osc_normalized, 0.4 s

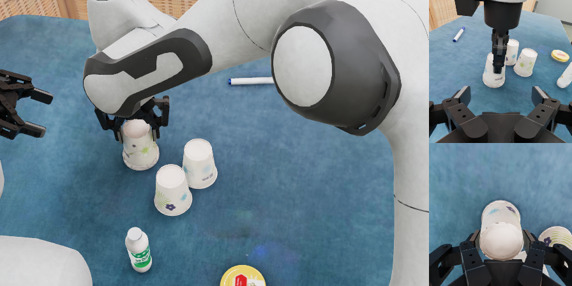R 437 232 77, -5 -2 -100, 28 -96 1, 57. L 392 386 150, 18 -85 -50, -95 -28 14, 85. Camera -166 -49 892, 60 13 -79, 21 -98 0

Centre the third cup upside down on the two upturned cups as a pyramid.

[0.001, 0.001, -0.083, 0.000, 0.000, 0.000, -0.34, 0.000, 0.000, 0.000, 0.000, 0.000, 0.000, -1.00]
